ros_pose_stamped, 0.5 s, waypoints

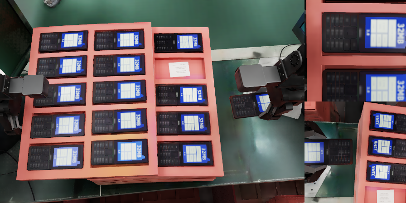R 382 -253 221, -2 16 -99, 100 4 -1, 55. L 432 336 138, -1 -17 -99, -100 4 0, 106. Camera 159 27 914, 34 -2 -94, -7 -100 0
right_pose: {position: {x: 0.3824, y: -0.2525, z: 0.2213}, orientation: {x: -0.690, y: -0.720, z: -0.050, w: 0.062}}
right_gripper: {position: 0.0550}
left_pose: {position: {x: 0.4321, y: 0.3363, z: 0.1377}, orientation: {x: 0.690, y: -0.719, z: 0.058, w: 0.063}}
left_gripper: {position: 0.1060}

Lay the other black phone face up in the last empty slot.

right_pose: {position: {x: 0.4812, y: -0.1376, z: 0.2221}, orientation: {x: -0.713, y: -0.696, z: -0.057, w: 0.055}}
right_gripper: {position: 0.0437}
left_pose: {position: {x: 0.4321, y: 0.3364, z: 0.1377}, orientation: {x: 0.690, y: -0.719, z: 0.058, w: 0.063}}
left_gripper: {position: 0.1066}
